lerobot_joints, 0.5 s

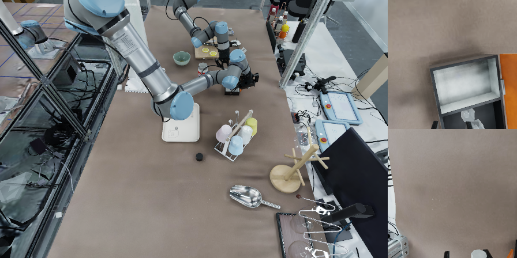R joints 47 -46 68 -49 104 -210, 721 -153 124, 45 25 -86, -88 -1 -47, 43. L joints -37 -138 -74 -111 -106 215, 580 66 68, 22 -12 -97, 95 -19 24, 35. Camera 413 -1138 1000, -3 58 -81, 100 6 0
{"right_j1.pos": 47.2, "right_j2.pos": -46.3, "right_j3.pos": 68.3, "right_j4.pos": -49.3, "right_j5.pos": 104.2, "right_j6.pos": -210.2, "right_grip.pos": 49, "left_j1.pos": -37.0, "left_j2.pos": -138.2, "left_j3.pos": -73.8, "left_j4.pos": -110.9, "left_j5.pos": -105.8, "left_j6.pos": 214.6, "left_grip.pos": 40}

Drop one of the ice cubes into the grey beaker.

{"right_j1.pos": 47.2, "right_j2.pos": -46.3, "right_j3.pos": 68.3, "right_j4.pos": -49.3, "right_j5.pos": 104.2, "right_j6.pos": -210.2, "right_grip.pos": 50, "left_j1.pos": -38.2, "left_j2.pos": -148.4, "left_j3.pos": -62.7, "left_j4.pos": -111.0, "left_j5.pos": -109.9, "left_j6.pos": 203.7, "left_grip.pos": 41}
